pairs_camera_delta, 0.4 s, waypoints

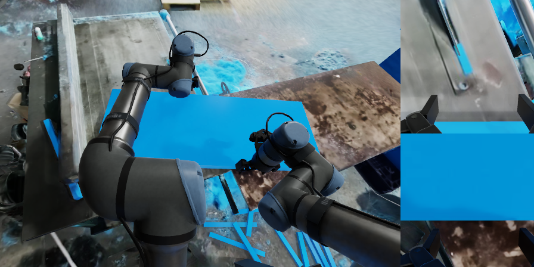R 200 154 726, -11 49 86, 99 4 10, 87. L -88 -219 896, -11 22 97, 99 5 10, 88. Camera 713, 11 -49 -87

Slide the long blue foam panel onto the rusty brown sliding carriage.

R: position x=-2 y=+5 z=+23 rotation rx=-0.1 ry=+0.0 rz=-0.1 | L: position x=-3 y=+19 z=+16 rotation rx=-0.2 ry=-0.1 rz=-0.1
